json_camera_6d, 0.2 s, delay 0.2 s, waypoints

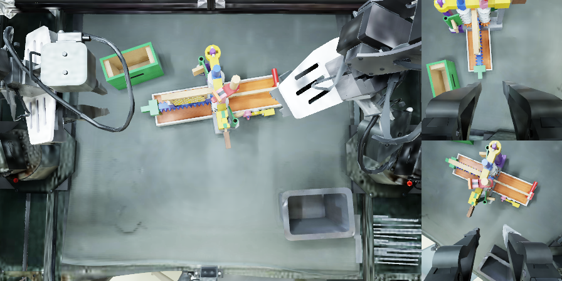R 119 -78 390, -21 7 97, 83 -51 22, 32. L -183 -66 427, 46 4 88, 9 99 -10, 26. Camera 717, 0 -7 -100
{"right": {"position": [0.119, -0.078, 0.390], "rotation": [-0.510, -0.859, -0.050, 0.833, -0.508, 0.219], "gripper": 0.032}, "left": {"position": [-0.183, -0.066, 0.427], "rotation": [0.881, -0.129, -0.456, 0.094, 0.991, -0.098], "gripper": 0.026}}

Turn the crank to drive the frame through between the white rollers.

{"right": {"position": [0.086, -0.099, 0.408], "rotation": [-0.535, -0.845, -0.018, 0.834, -0.532, 0.146], "gripper": 0.032}, "left": {"position": [-0.229, -0.044, 0.408], "rotation": [0.876, -0.134, -0.463, 0.097, 0.990, -0.102], "gripper": 0.026}}
